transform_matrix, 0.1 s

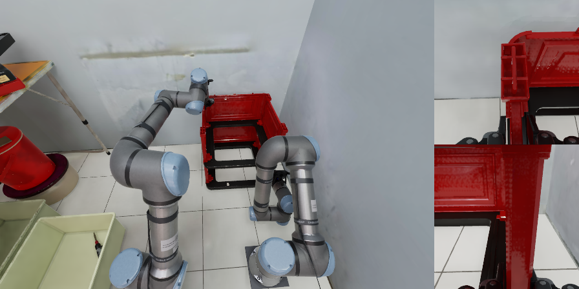R 505 -425 123, 94 -2 -34, -2 -100 0, 26. L 767 -18 442, 49 0 -87, -1 -100 0, 25. Camera -129 -55 1062, 68 -3 -73, -6 -100 -1
right matrix: 0.343 -0.017 0.939 0.505 -0.005 -1.000 -0.016 -0.425 0.939 0.001 -0.343 0.123; gripper: 0.026
left matrix: 0.872 -0.015 0.490 0.767 -0.015 -1.000 -0.004 -0.018 0.490 -0.004 -0.872 0.442; gripper: 0.025

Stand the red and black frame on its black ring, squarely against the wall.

right matrix: 0.344 -0.017 0.939 0.502 -0.005 -1.000 -0.016 -0.425 0.939 0.001 -0.344 0.123; gripper: 0.065
left matrix: 0.867 -0.016 0.499 0.766 -0.016 -1.000 -0.005 -0.018 0.499 -0.004 -0.867 0.448; gripper: 0.065
